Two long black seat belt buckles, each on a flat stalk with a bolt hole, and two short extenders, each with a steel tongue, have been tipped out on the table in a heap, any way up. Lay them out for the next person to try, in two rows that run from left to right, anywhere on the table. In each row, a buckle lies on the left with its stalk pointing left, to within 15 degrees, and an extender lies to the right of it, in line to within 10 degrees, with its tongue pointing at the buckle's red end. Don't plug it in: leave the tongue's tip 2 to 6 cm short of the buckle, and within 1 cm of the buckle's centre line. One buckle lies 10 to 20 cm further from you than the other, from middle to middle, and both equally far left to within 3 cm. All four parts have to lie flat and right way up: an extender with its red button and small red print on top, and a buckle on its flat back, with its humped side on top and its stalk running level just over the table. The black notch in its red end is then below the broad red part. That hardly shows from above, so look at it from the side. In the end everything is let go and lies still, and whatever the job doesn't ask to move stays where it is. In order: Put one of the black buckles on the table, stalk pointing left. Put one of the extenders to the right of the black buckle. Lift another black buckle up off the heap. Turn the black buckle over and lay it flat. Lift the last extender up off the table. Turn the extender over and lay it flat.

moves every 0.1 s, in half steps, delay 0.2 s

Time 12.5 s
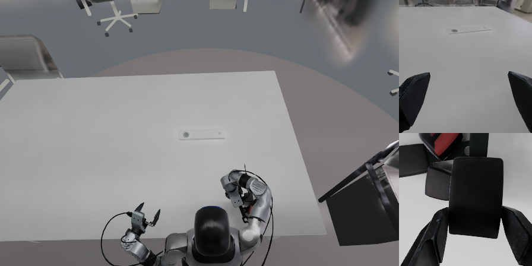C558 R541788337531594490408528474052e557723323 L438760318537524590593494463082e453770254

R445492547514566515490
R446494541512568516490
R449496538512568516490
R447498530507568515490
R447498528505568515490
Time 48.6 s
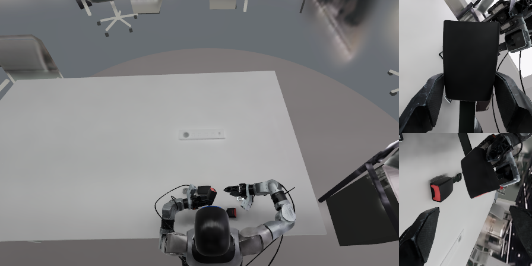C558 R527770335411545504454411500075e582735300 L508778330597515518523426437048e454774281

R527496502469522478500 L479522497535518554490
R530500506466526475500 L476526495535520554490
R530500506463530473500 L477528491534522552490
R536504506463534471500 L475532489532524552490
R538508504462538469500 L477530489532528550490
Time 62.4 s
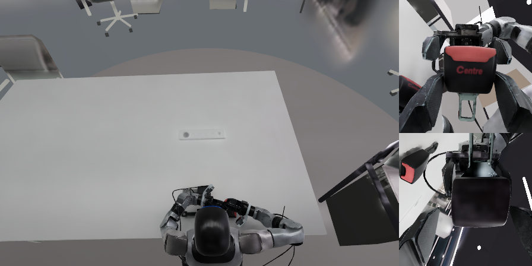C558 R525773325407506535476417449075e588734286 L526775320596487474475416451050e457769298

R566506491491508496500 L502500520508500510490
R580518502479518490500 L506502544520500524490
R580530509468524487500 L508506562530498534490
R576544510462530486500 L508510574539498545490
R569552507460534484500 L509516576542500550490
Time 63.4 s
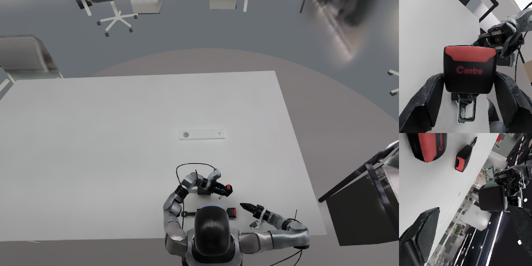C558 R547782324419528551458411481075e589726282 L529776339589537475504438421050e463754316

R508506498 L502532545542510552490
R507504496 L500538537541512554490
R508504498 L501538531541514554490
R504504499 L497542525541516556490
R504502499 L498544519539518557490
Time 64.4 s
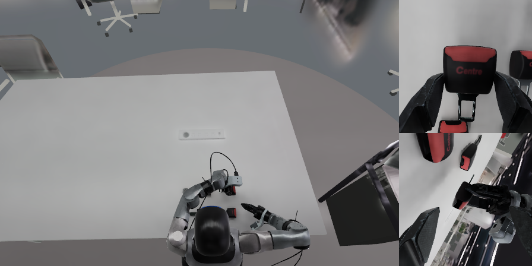C558 R548784324420530552456411484075e589726282 L534793345533594492502491400049e486740321

L492532520510500508490
L491526523509498504490
L490522521509498504490
L492514518509498504490
L492510518509498504490
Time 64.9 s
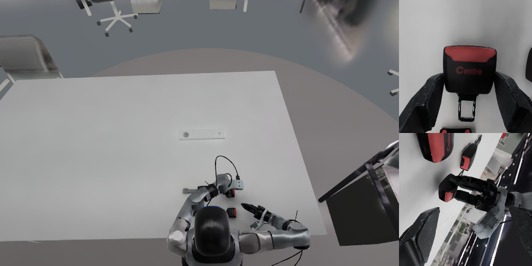C558 R548784324420530552456411484075e589726282 L533801345526597495501495400049e491742318

L493502516509500502490
L493500516507500503490
L495498515507500505490
L493498516507498505490
L493496516507498505490
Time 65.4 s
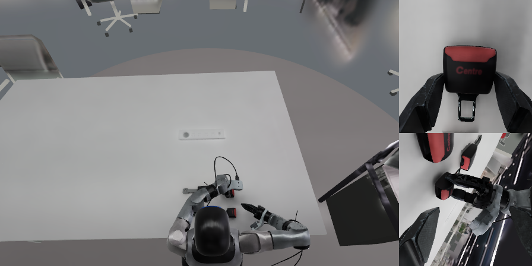C558 R548784324420530552456411484075e589726282 L533803345526597496501496400049e491744318

L493494516507500503490
L493496516507498503490
L496496511
L499496506
hold
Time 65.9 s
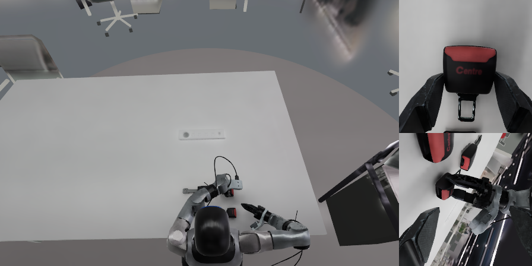C558 R548784324420530552456411484075e589726282 L532803347525597498501498400049e492743318

hold
hold
hold
L501502504
L500504508
L500508508
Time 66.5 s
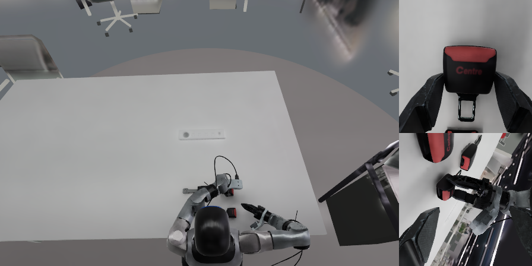C558 R548784324420530552456411484075e589726282 L532803347524597499501499400049e492743318

L499510504
L497508503500500502522
L498506500500500502522
L496504501500500502517
L496504501
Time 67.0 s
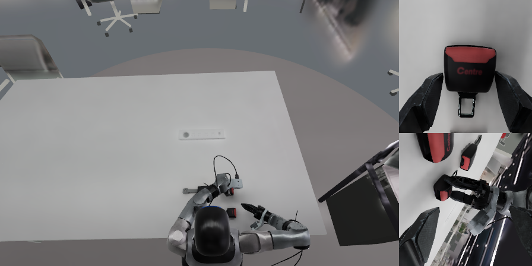C558 R548784324420530552456411484075e589726282 L533804349525597500502499400060e494743317

L496502499
L496502499
L498502498
L498494498
L497484497
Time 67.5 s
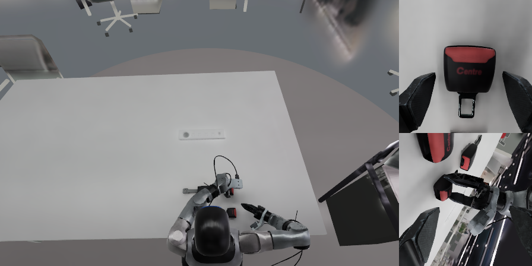C558 R548784324420530552456411484075e589726282 L533804348524597500501500400070e494743317

L497454495
L496430493
L482420502496502493500
L469424509493502489500
L442440525492502483500
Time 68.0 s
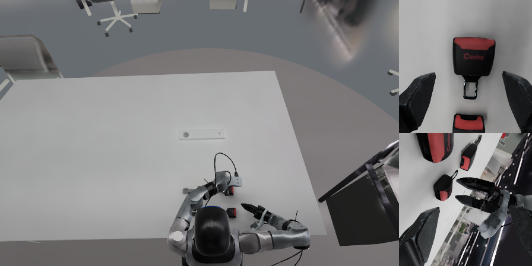C558 R548784324420530552456411484075e589726282 L530796350523597501501501400070e488740320

L422452538491502479500
L414464536492504475500
L410470530494506473500
L405474517493506471500
L396478513493504471500
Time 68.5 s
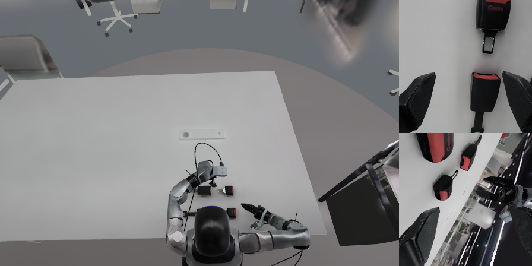C558 R548784324420530552456411484075e589726282 L511786358532595499504497400070e470735324

L395482499495504470500
L397486488497504470500
L408490475497504470500
L416490474500504471500
L446490477501504477500
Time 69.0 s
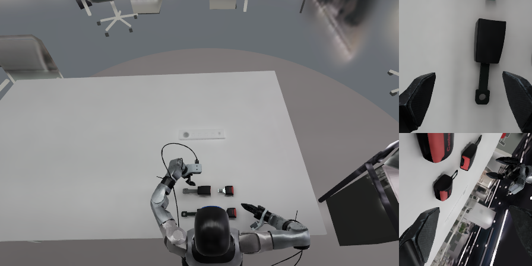C558 R548784324420530552456411484075e589726282 L484785359547588493503491400070e450737318

L460488486502500483500
L487486495503500487500
L496486501502498491500
L503488503503498493500
L501488504501498494500
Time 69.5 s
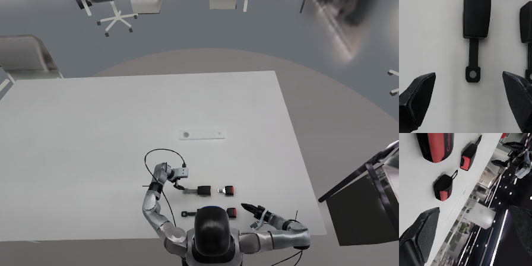C558 R548784324420530552456411484075e589726282 L473786354555583491500489401070e442739312

L501488504501498494500
L501488504503496493500
L505490503503498495500
L504496501
hold
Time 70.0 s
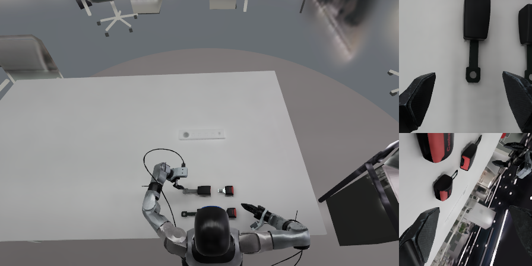C558 R548784324420530552456411484075e589726282 L473785354557582492500490401070e442739312

hold
hold
hold
hold
hold
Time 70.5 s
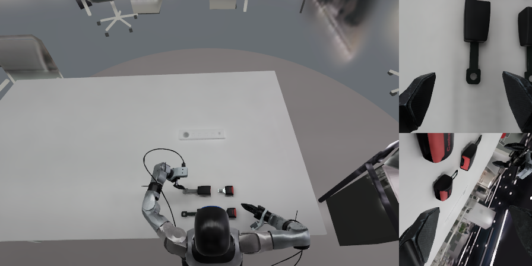C558 R548784324420530552456411484075e589726282 L473784354558581492500490400070e442739312

hold
hold
hold
hold
hold
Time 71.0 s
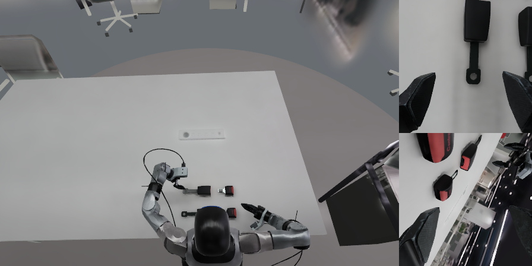C558 R548784324420530552456411484075e589726282 L473784354558581492500490400070e442739312

hold
hold
hold
hold
hold
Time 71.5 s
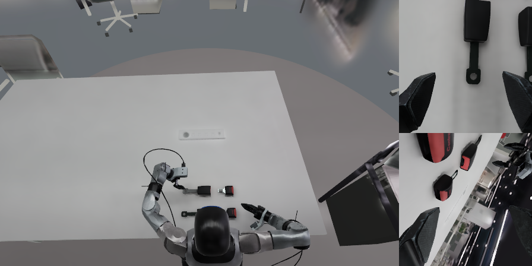C558 R548784324420530552456411484075e589726282 L473784354558581492500490400070e442739312

done
